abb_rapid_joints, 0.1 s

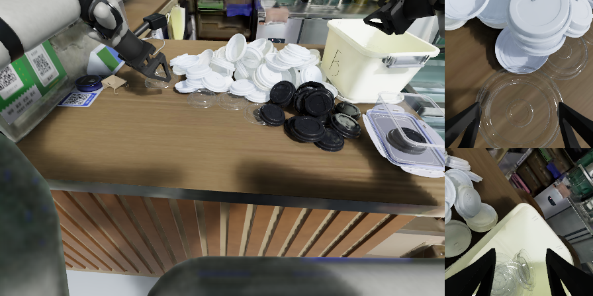R joints -28 35 13 -110 -14 33 -58, 688 -313 221, 88 28 -38, 47 -61 63, 47. L joints -65 49 -43 -80 39 52 -50, 626 236 84, 35 -43 -83, -71 -70 6, 74. Torso joints 697. Base. Camera 64 62 373, 70 0 -72, 1 -100 1
T_ROB_R: MoveAbsJ [-27.7,34.8,13.2,-110.4,-14.0,33.1,-58.3], vmax, fine, tool0;
T_ROB_R: g_MoveTo 47.5;
T_ROB_L: MoveAbsJ [-64.8,48.6,-42.7,-80.0,38.7,52.0,-50.4], vmax, fine, tool0;
T_ROB_L: g_MoveTo 73.6;
Set_torso [697.3];
Set_base [0.0,0.0,0.0];

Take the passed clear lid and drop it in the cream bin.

T_ROB_R: MoveAbsJ [-23.1,35.7,15.6,-114.4,-11.7,25.7,-58.3], vmax, fine, tool0;
T_ROB_R: g_MoveTo 47.7;
T_ROB_L: MoveAbsJ [-65.6,48.6,-43.3,-82.3,38.8,50.3,-52.9], vmax, fine, tool0;
T_ROB_L: g_MoveTo 71.2;
